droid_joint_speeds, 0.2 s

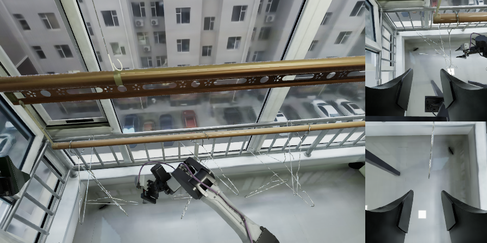R joints 44 167 98 24 -40 -32, 328 141 -197, -6 84 -54, 100 6 -2, 54. L joints 63 55 80 -79 49 46, 176 409 320, 84 0 -54, 0 -100 1, 53. Camera -112 -49 810, 70 -3 -71, -4 -100 -1

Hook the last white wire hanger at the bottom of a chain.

[0.00, -0.03, -0.02, 0.02, 0.01, 0.00, 0.38, 0.00, 0.00, 0.00, 0.00, 0.00, 0.00, 0.38]
